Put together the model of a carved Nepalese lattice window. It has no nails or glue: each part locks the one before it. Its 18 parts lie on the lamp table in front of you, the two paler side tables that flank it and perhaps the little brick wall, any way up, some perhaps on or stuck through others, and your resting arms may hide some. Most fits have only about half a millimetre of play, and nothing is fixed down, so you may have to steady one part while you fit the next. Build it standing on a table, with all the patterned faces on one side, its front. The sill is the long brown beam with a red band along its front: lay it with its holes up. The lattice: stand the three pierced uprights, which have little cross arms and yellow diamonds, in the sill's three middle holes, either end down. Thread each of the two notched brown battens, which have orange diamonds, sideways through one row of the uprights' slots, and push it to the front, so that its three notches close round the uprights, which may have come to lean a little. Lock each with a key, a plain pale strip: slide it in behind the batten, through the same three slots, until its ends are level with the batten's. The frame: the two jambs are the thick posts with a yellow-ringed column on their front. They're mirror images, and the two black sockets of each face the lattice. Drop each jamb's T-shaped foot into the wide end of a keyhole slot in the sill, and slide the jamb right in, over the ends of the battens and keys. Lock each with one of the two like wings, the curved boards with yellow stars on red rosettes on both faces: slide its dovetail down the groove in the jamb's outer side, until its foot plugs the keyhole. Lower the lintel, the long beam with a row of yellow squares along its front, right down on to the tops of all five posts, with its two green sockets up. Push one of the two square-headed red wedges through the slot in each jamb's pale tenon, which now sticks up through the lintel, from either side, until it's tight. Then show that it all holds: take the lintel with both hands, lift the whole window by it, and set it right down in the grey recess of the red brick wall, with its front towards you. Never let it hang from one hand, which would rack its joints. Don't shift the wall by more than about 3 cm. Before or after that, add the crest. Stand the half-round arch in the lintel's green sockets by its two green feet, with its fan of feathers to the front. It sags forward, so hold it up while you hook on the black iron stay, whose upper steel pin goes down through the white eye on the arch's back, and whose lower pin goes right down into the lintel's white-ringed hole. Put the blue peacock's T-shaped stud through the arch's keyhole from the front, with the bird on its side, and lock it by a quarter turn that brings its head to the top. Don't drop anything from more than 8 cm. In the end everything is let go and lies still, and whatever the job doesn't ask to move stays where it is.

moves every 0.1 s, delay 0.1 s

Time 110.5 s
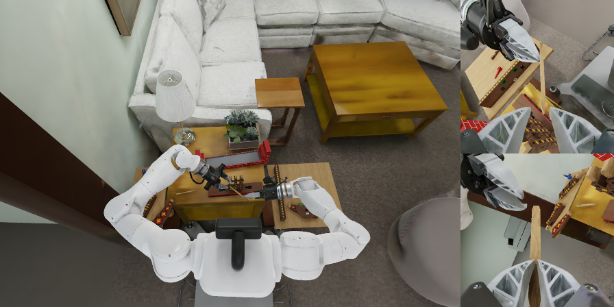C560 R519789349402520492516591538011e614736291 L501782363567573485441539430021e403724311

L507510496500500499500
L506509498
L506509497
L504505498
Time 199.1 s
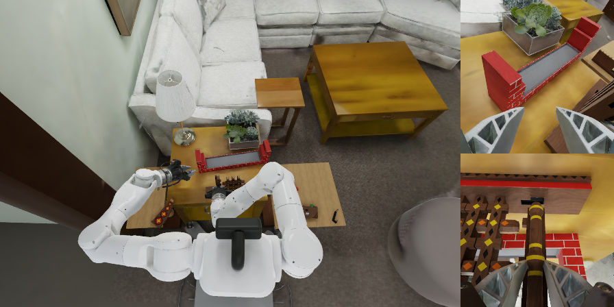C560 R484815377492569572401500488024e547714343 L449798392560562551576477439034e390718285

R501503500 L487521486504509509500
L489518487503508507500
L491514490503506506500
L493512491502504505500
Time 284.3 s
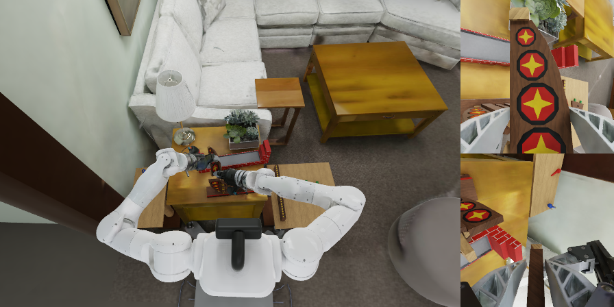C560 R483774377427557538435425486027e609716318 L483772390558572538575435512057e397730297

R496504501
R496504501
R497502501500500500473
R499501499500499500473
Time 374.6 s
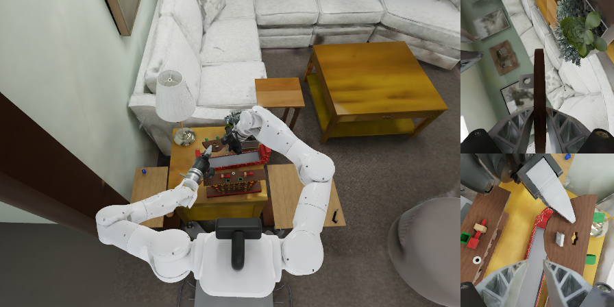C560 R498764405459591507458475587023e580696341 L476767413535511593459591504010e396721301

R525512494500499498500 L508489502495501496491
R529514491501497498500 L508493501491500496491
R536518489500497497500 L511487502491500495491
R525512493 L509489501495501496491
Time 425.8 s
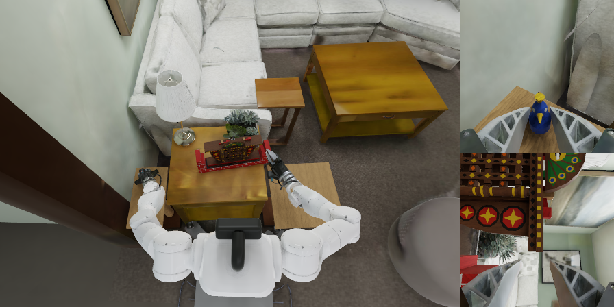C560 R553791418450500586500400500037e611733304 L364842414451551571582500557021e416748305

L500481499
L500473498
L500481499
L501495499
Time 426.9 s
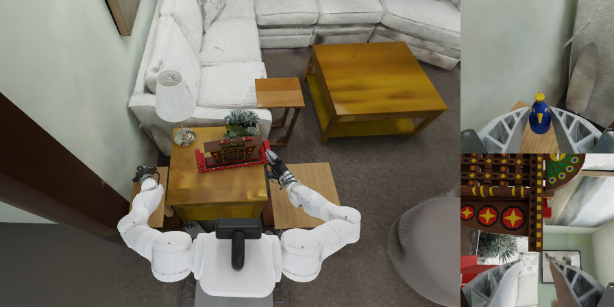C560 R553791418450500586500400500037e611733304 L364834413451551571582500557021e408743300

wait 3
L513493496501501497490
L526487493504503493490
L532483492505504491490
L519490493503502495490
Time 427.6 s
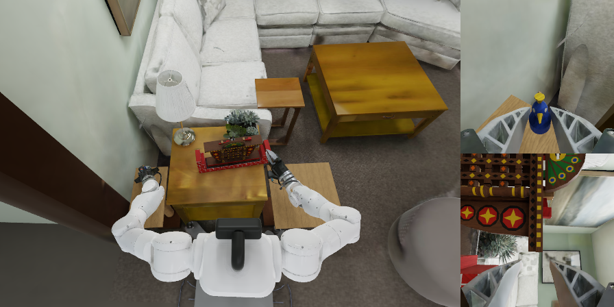C560 R553791418450500586500400500037e611733304 L371831411456551574583493555021e404741296

L519489495503502495490
L526486493504503493490
L531482492505503492490
L519490495503502495490
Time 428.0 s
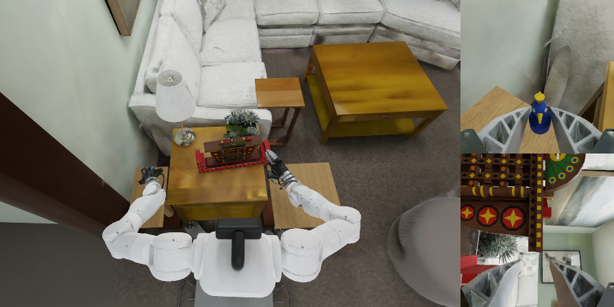C560 R553791418450500586500400500037e611733304 L380826409463551578584482552021e399737290

L520490496503503495490
L526485495505503493490
L533483494506503491490
L520490496503502495490
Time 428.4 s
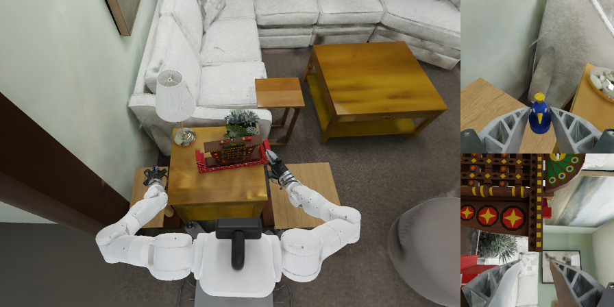C560 R553791418450500586500400500037e611733304 L391821406471550582583471547021e396733286

L520490496503503495490
L527485496505503492490
L534484495505504491490e496495488
L520490497503502495490e498499491
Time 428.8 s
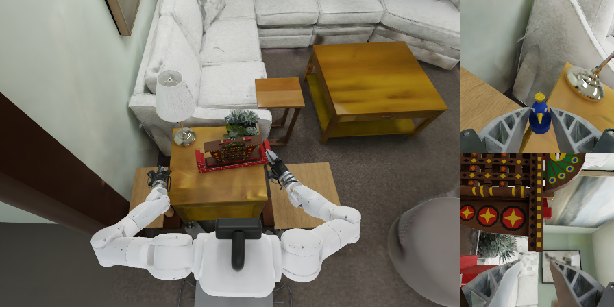C560 R553791418450500586500400500037e611733304 L401816404479548585581460542021e394730283

L519491497504502495490
L527487497505503492490
L535484496505504490490
L520489498503502495490
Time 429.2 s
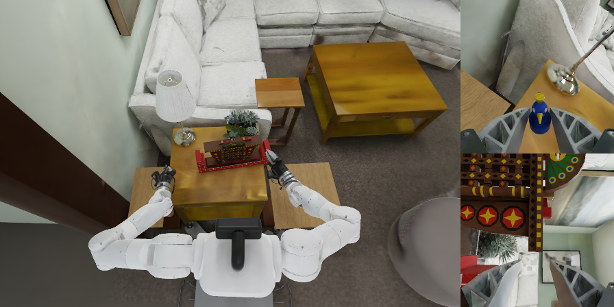C560 R553791418450500586500400500037e611733304 L412812403487545588578450537021e393729280

L520490498504502495490
L527487499506503492490
L535486498506504490490
L521491499503502495490
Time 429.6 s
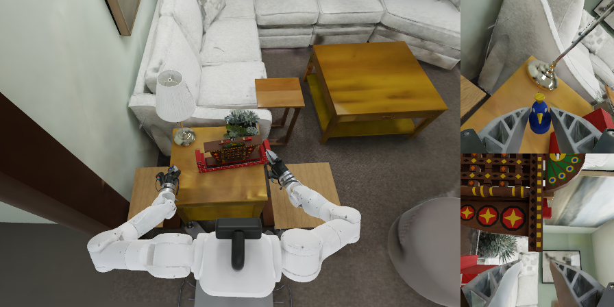C560 R553791418450500586500400500037e611733304 L422807402495540591574440531021e393729279

L522491500503502494490
L529487501505503492490
L536485500506504490490
L521491500504502494490
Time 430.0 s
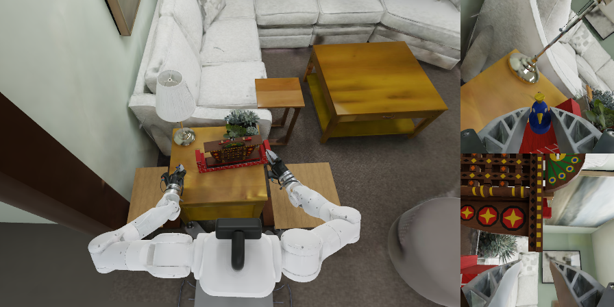C560 R553791418450500586500400500037e611733304 L433803401502535593568431524021e393730278

L521491501504502494490
L529488502506503492490
L536486502506504490490e508517494
L521492501503502494490e506512495
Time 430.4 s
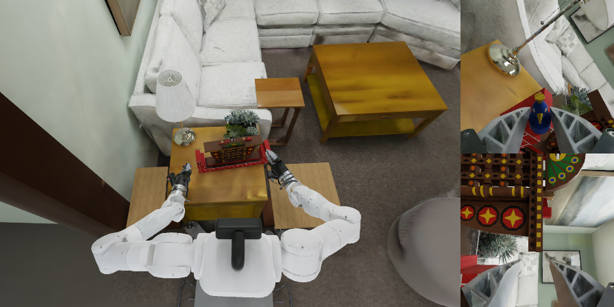C560 R553791418450500586500400500037e611733304 L444799401510529595561422517021e395734278

L520491502504502493490
L528489503506503491490
L534488504506503490490
L520494502503502494490
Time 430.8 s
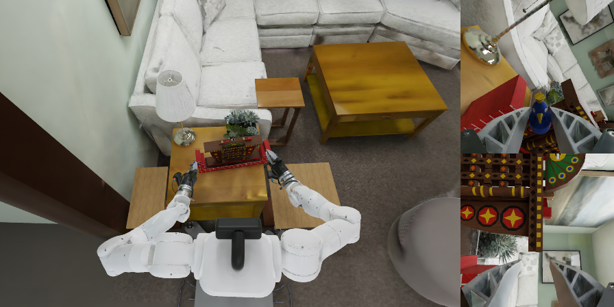C560 R553791418450500586500400500037e611733304 L455795402517521596552415510021e398739277

L521493504504502494490
L528491506506503492490
L536489506506504489490
L520494504503502494490
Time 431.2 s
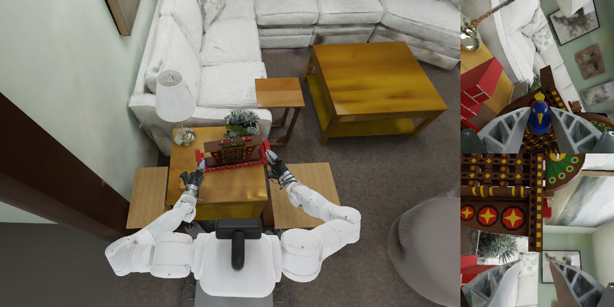C560 R553791418450500586500400500037e611733304 L466792403523513597542409502021e403746277

L520493505504502494490
L528491508506503491490
L536491508506503489490e526525503
L520494506504501494490e517516501
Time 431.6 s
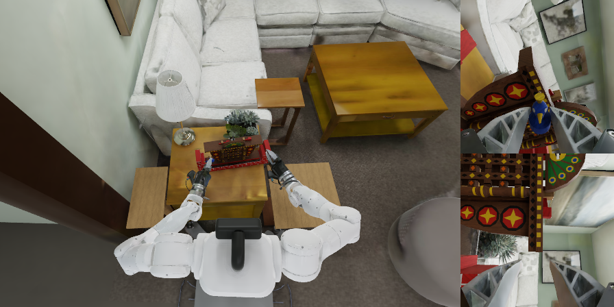C560 R553791418450500586500400500037e611733304 L477789405528504596531405495021e409752279

L519494507504502494490
L526493510505503492490
L534491512506503490490
L521495508504502494490
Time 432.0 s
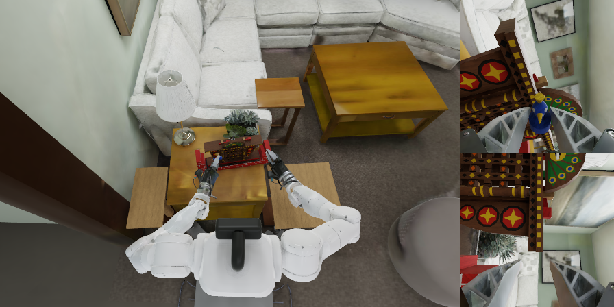C560 R553791418450500586500400500037e611733304 L488787407531494595520403488021e417759280

L520495508504502494490
L525493510505502492490
L528493510505503491490
L521496508504502494490
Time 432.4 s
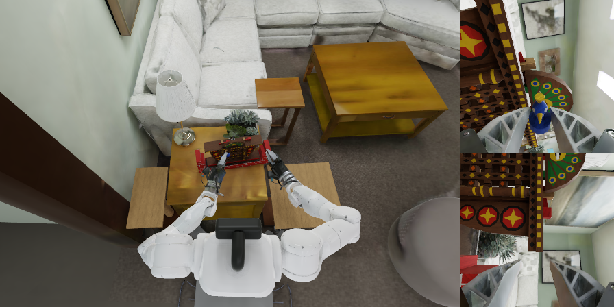C560 R553791418450500586500400500037e611733304 L498784410533485593508402481021e426764284

L516497508502501497490e520508506
L514497507502501498490
L509497507
L508498506501500499490
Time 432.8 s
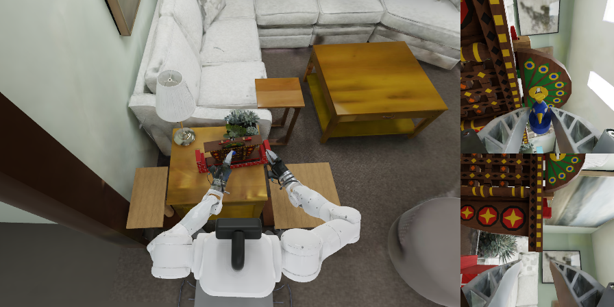C560 R553791418450500586500400500037e611733304 L505783413534481592503402478021e434767286

L508497505
L507498503501500499490
L507497503
L504497505
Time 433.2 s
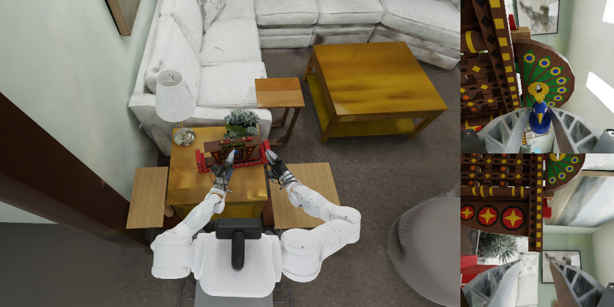C560 R553791418450500586500400500037e611733304 L507783414534480592501402478021e436767288

L501497506
L499498504
L499499502
L499499502
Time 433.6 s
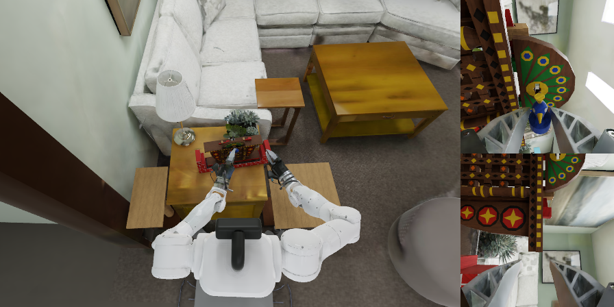C560 R553791418450500586500400500037e611733304 L508782416534479592502403477021e438768289

L499499502
L499498501
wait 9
L500501503
L500503505500498501490
L500502505
L502500504
L501500505
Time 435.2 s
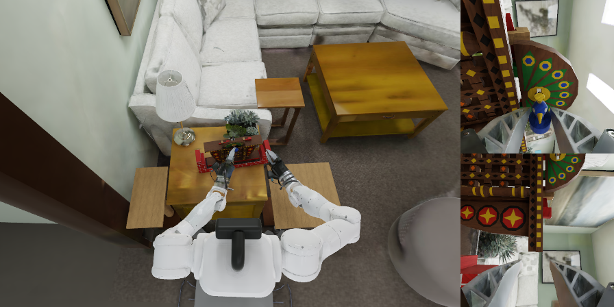C560 R553791418450500586500400500037e611733304 L508783417532479592503403477021e439768290

L500499505
L500499505
L500499505
L499499505
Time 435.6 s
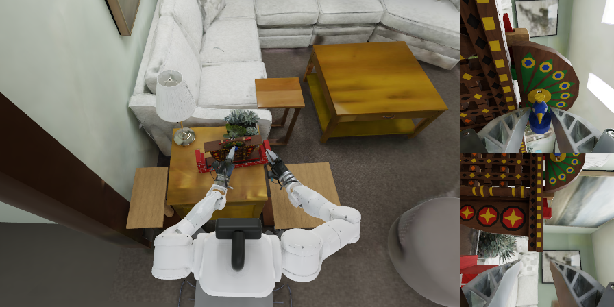C560 R553791418450500586500400500037e611733304 L508782419533479592503403477021e439767291

L499499506
L499499507
L499498507
L500499504
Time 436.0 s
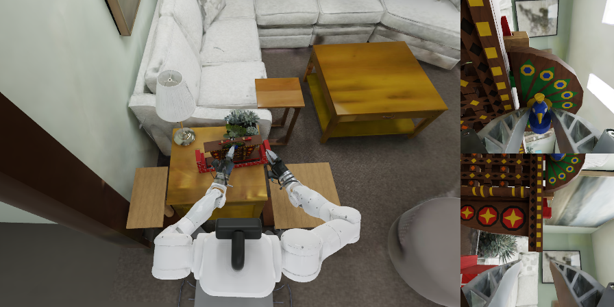C560 R553791418450500586500400500037e611733304 L507782422533479592503403477021e439767293

hold
hold
hold
hold
L500499501496499506490
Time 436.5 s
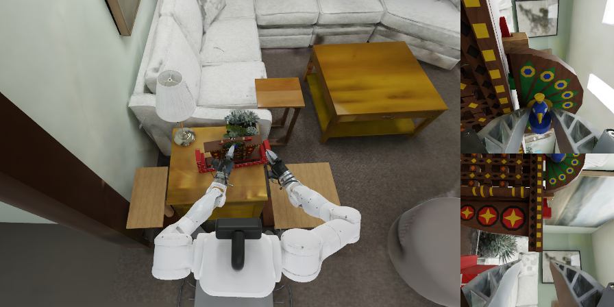C560 R553791418450500586500400500037e611733304 L507782422533480592503403477021e439767294

L500499502492497513490
L501498500492497517490
L501498499493497518490
L501499498495497518490
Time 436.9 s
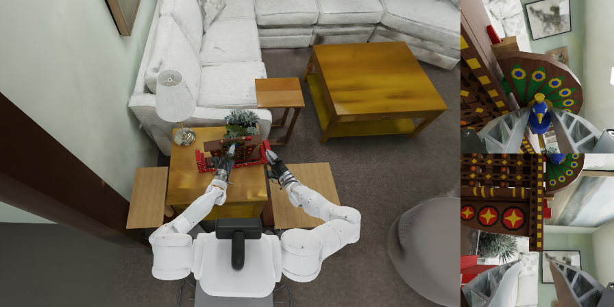C560 R553791418450500586500400500037e611733304 L507781423531495595523403488021e434764295

L501499498497497518490
L501499499497498519490
L501499500497498519490
L501498500497497519490e499494512
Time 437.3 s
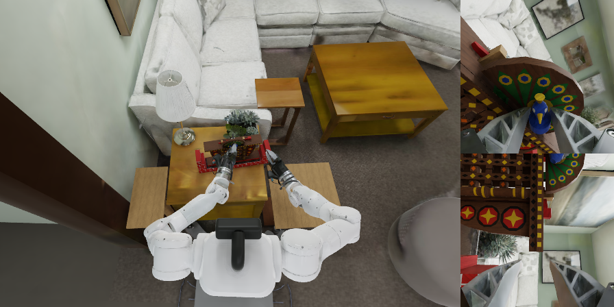C560 R553791418450500586500400500037e611733304 L507782423526508596549413494021e429761299

L502499499497497518490e503496512
L502499499497497518490
L502499500497497519490
L502499500496497518490
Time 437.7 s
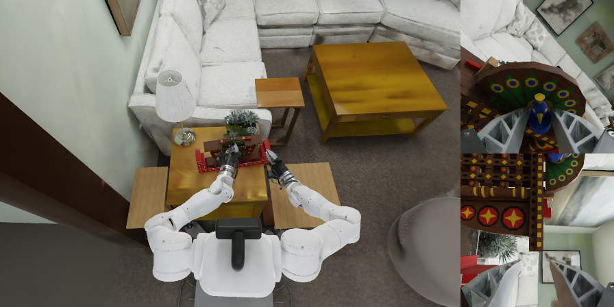C560 R553791418450500586500400500037e611733304 L507782423517518597571430501021e430758305

L502499499496497518490
L502499499497497519490
L502499499497497519490
L502499500497497519490
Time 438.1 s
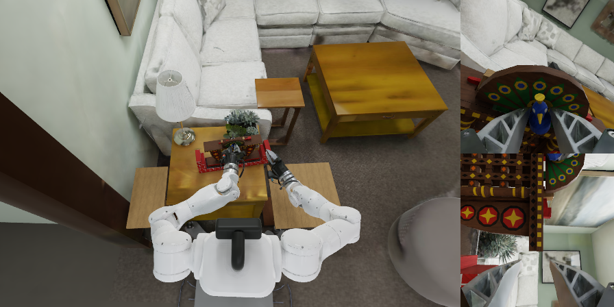C560 R553791418450500586500400500037e611733304 L506782423506527596587452508021e434756311

L502499501497497519490
L502500500497497519490e522500510
L502500500497497519490e523502508
L502500500497496518490
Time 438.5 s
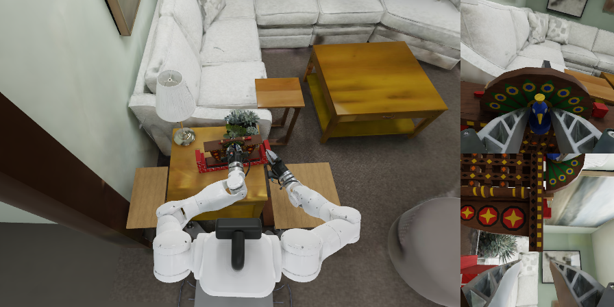C560 R553791418450500586500400500037e611733304 L506782423493531595597479514021e441755316

L502500500497496518490
L502500500498498511490
L502500500500500503490
Le501503497
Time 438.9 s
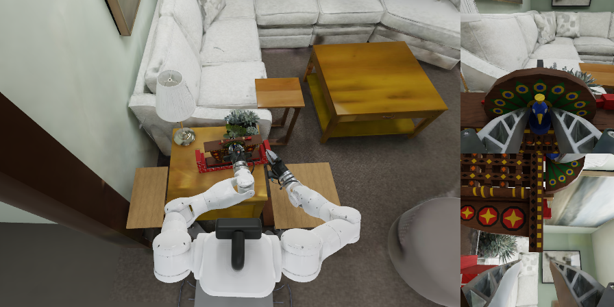C560 R553791418450500586500400500037e611733304 L507782423483532593598498519021e448754319

hold
hold
hold
hold
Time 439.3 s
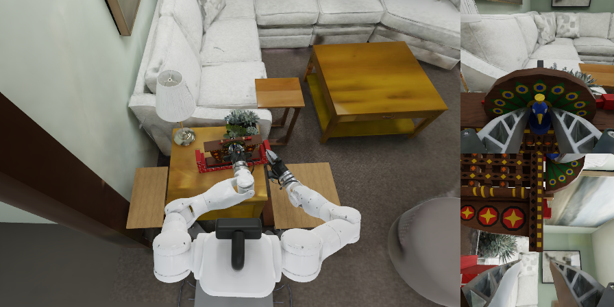C560 R553791418450500586500400500037e611733304 L507782423483531593598498519021e448755319

L500500500500500500514
L500500500500500500512
L500500500500500500509
hold
hold
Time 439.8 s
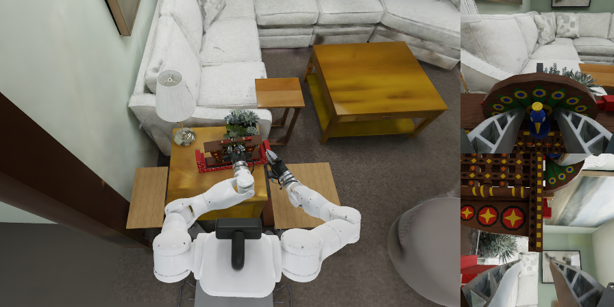C560 R553791418450500586500400500037e611733304 L507782423483531593598498519031e448755319

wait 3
L502498494
L503496488
L502494476
L499492467e494516477
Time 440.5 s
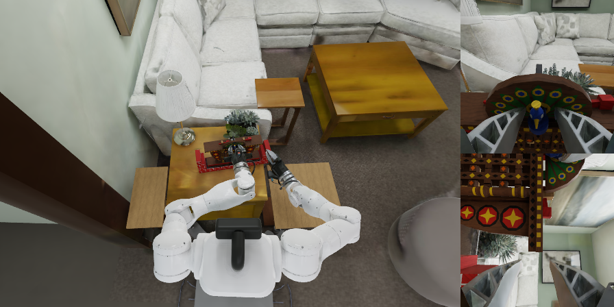C560 R553791418450500586500400500037e611733304 L507780419483531593598498519031e448756317

L488496469e486518470
L474504473
L475504483
L476502486e482508476
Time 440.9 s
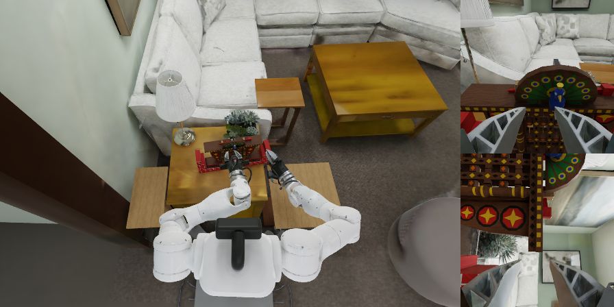C560 R553791418450500586500400500037e611733304 L502778409483531594598498518031e442761309

L474501487e483509471
L473506487
L484504492
L488502494e494505483
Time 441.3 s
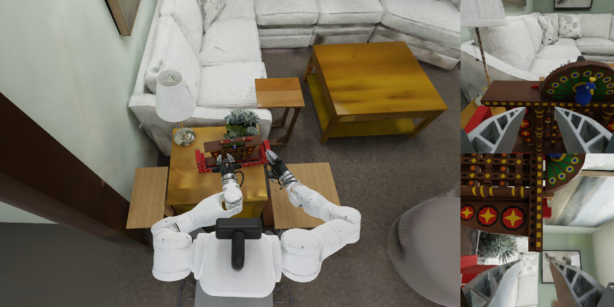C560 R553791418450500586500400500037e611733304 L492778404483531594598498519031e435763300

L488501494e496506480
L486504493
L489503494
L491501496
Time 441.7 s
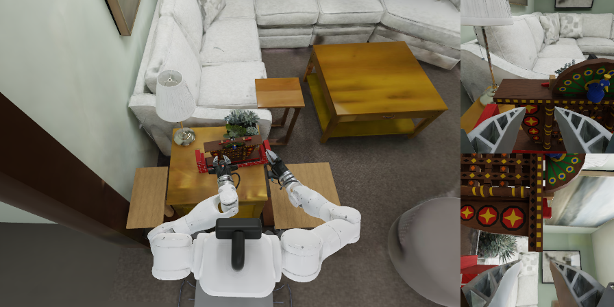C560 R553791418450500586500400500037e611733304 L488779402483531593598498519031e432764295

L492501496e500505485
L492501497e502506482
L492504495
L493502496
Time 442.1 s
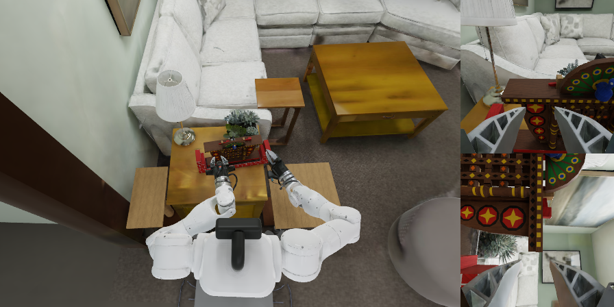C560 R553791418450500586500400500037e611733304 L485779401483531594598498518031e431765290

L496500498
Le501502495
Le502502496
hold
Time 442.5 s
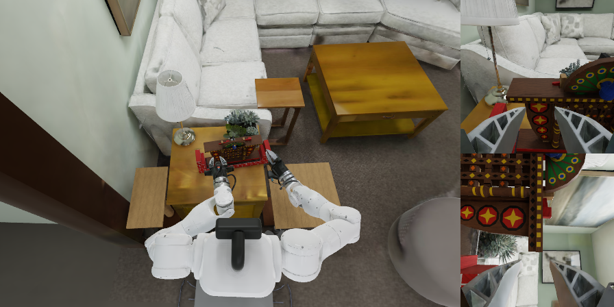C560 R553791418450500586500400500037e611733304 L483779401483531594598499519031e431765289

hold
hold
hold
hold
